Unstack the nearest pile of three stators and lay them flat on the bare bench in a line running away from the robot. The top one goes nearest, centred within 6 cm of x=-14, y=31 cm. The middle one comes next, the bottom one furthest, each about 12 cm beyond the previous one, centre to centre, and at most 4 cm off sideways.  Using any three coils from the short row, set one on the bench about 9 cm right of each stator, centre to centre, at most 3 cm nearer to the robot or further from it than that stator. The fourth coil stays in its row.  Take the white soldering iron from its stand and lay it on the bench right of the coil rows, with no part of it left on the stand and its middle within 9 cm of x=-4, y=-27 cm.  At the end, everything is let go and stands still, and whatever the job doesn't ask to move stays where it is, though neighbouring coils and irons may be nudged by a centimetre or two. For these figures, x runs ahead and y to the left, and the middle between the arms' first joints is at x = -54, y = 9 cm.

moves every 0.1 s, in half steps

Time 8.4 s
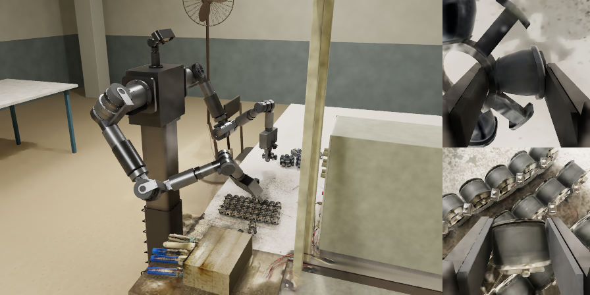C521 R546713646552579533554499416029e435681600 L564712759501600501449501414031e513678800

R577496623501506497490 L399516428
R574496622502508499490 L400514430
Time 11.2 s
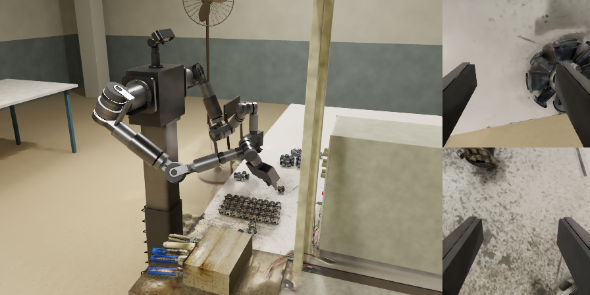C521 R562712668546582533561498420043e454671618 L547711747500600500443500418046e513678803

R439504373494482506500 L608486580502504499500
R439504371493480505500 L607486578501504497500
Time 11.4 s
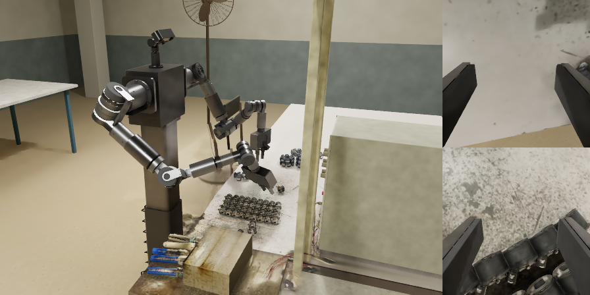C521 R555712656541584535567498426043e451673609 L558710755500600500441500419046e519674809

R439504371493482505500 L605486579501504497500
R440502375495482504500e462504429 L605486579502504499500
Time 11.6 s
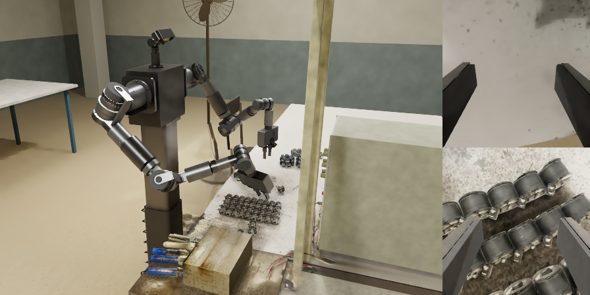C521 R548712644537585537573498432043e447673601 L569709763500600500439500421046e523670815

R439504373496482506500e463498433 L606486581502504499500
R439504378496482506500 L603484580501504497500
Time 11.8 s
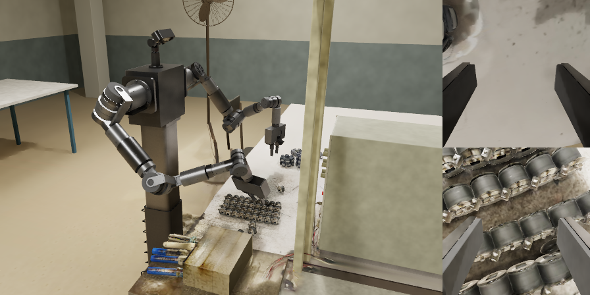C521 R542712631532587538579498438043e443673594 L579707771500600500437500422046e528664820

R438502376494480506500 L603484578502502499500
R435502374494480506500 L579502559502502499500
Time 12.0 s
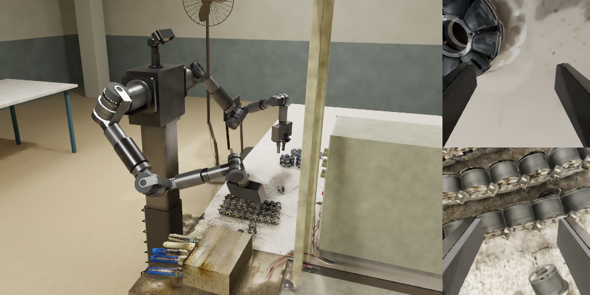C521 R534713619526588539584499446043e439671586 L590706778501600501436501423046e532660823

R439500378493482505500 L555518542
R443512383495488504500 L526536520
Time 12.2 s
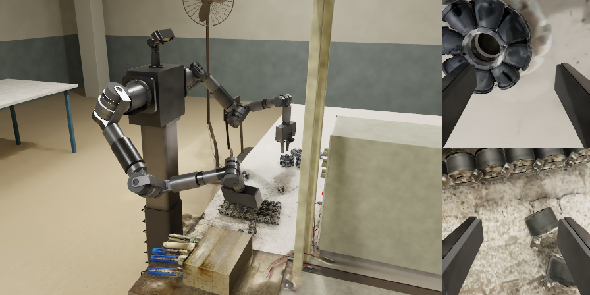C521 R529713610523589539587499451043e436670581 L594708781501600501436501423046e533658825

R449522393497492503500 L508544504
R461522427 L499532496
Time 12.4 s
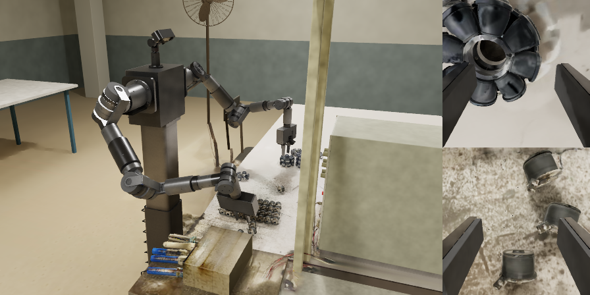C521 R523715597521590539589499454043e432668575 L595713782501600501436501423046e532658825

R475520456 L495520498
R488512479 L499510498
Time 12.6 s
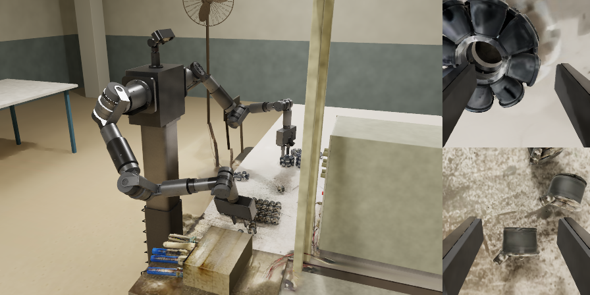C521 R521717594520590538589500454043e430668574 L595715781501600501436501423046e532659825

R497502492
hold
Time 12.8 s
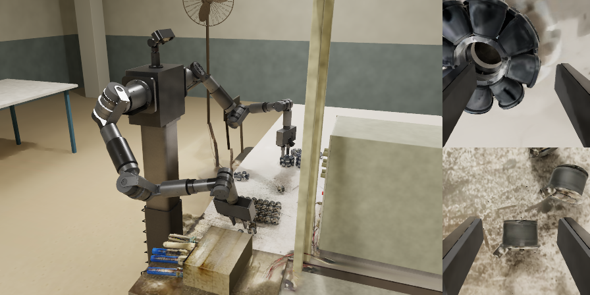C521 R521717593520590538589500454043e429668574 L595715781501600501436501423046e532659825

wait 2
R500516500 L497508497
R500532500 L496518495
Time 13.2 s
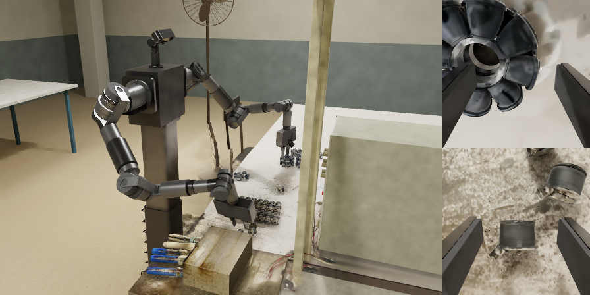C521 R521719593521590539589499454043e429669574 L595716781501600501436501423046e531660824

R498542501 L497524497
R498544501 L498524501
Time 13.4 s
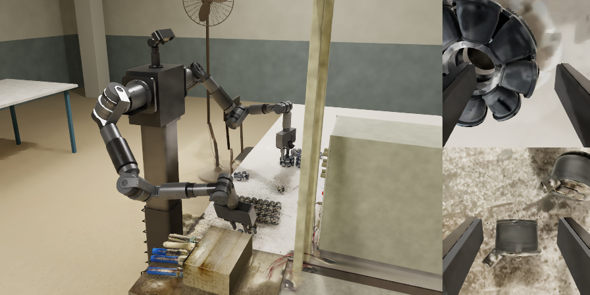C521 R521723593521590539589499454043e429670575 L595718781501600501436501423046e531660824

R498534501 L498522501
R498522501 L498518501
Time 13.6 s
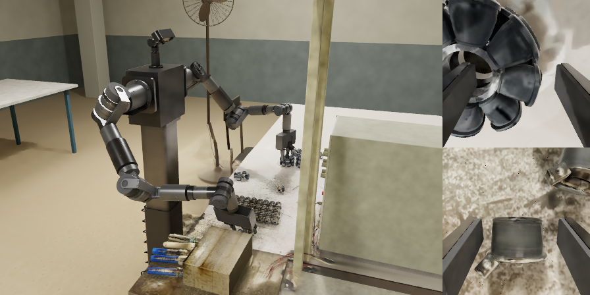C521 R521726593521590539589499454043e428671575 L595720781501600501436501423046e530661824

R498512501500500500469 L500512500500502500473
R498506501500500500469 L500506500500502500473
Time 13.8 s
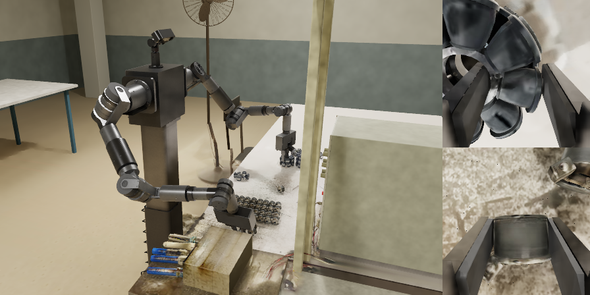C521 R521727593521590539589499454030e428671576 L595722781501600501436501423030e530661824

R500502500500500500484 L497502499498500501491
R500502500500500500484 L498502501501500502490
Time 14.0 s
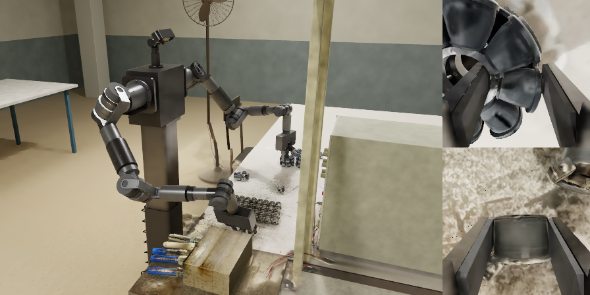C521 R521727593521590539589499454029e428671576 L595722781501600500436501423030e530661824

R500500500500500500484 L501502502501500502490
hold
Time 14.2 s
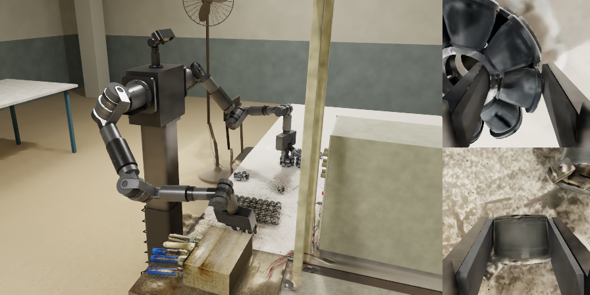C521 R522727593521590539589499454029e428671576 L595722781500600500435501424030e530661824

hold
R498484501 L498492501
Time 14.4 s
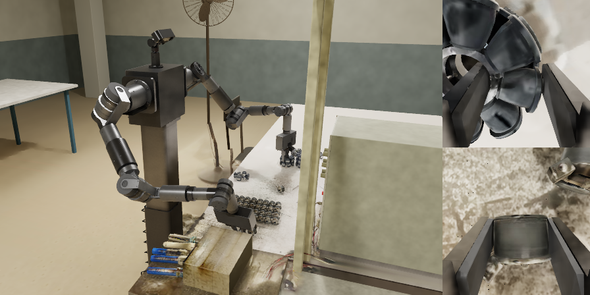C521 R521727593521590539589500454029e428671576 L595721781500600501435501424030e530661824

R498468501 L497486499
R502436510 L495472493
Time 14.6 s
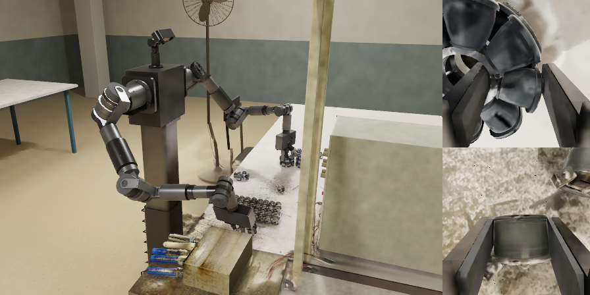C521 R520723594520590539589500454029e428670575 L594720781500600501436501424030e531661824

R503410520 L491458488
R505438566499510498490 L482466462
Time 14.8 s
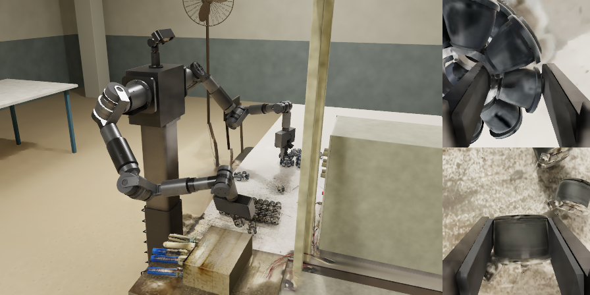C521 R521714598521590538588500452029e430669575 L592716779500600501436501423030e531660823

R504472611499518498490 L470482441
R499494632499516498490 L461494427
